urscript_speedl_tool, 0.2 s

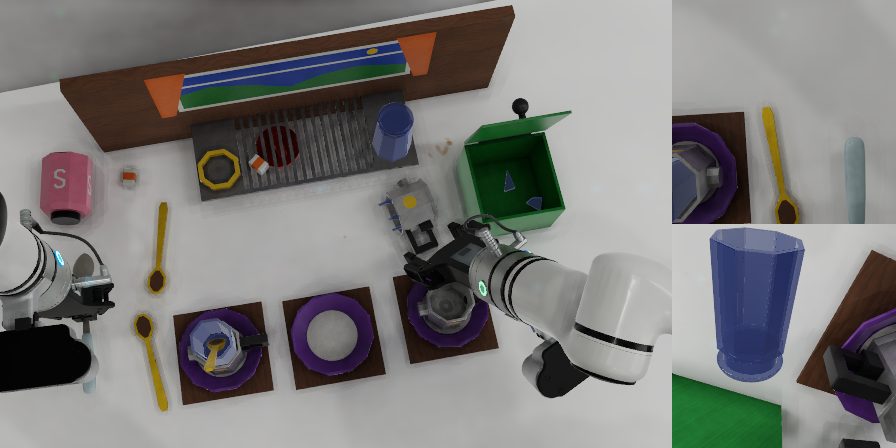R 110 878 240, -28 86 42, -82 0 -57, 53. L -263 863 166, 0 100 0, -99 0 -12, 6. Camera 929, 0 96 29, 100 0 0

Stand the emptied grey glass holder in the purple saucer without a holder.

speedl(in_tool([-0.002, -0.002, 0.071, 0.00, 0.00, 0.00]), a=5) # right
rq_move(45) # right
speedl(in_tool([0.000, 0.000, 0.000, 0.00, 0.00, 0.00]), a=5) # left
rq_move(255) # left
